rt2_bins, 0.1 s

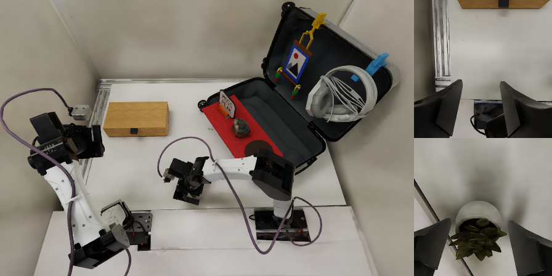R 116 35 24, 6 24 -97, 97 -23 0, 83. L 191 369 278, 67 3 -74, 4 -100 -1, 54. Camera -180 5 950, 52 -2 -86, -2 -100 2

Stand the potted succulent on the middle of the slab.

0 128 128 128 128 128 128 20 128 128 128 128 128 128 93
